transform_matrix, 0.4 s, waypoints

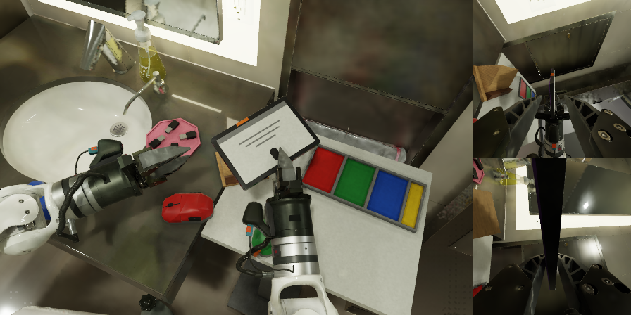R 460 -83 180, 95 21 25, -25 -6 97, 11. L 424 90 186, 52 -85 8, -26 -7 96, 42. Camera 85 -56 705, 56 8 -83, 15 -99 0
right matrix: -0.215 -0.246 0.945 0.460 0.977 -0.058 0.207 -0.083 0.004 0.968 0.253 0.180; gripper: 0.011
left matrix: 0.813 -0.261 0.521 0.424 0.522 -0.070 -0.850 0.090 0.258 0.963 0.080 0.186; gripper: 0.042

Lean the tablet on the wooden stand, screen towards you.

right matrix: -0.216 -0.251 0.943 0.459 0.976 -0.059 0.208 -0.083 0.003 0.966 0.258 0.182; gripper: 0.000
left matrix: 0.811 -0.262 0.523 0.471 0.525 -0.071 -0.848 0.016 0.260 0.962 0.080 0.193; gripper: 0.041
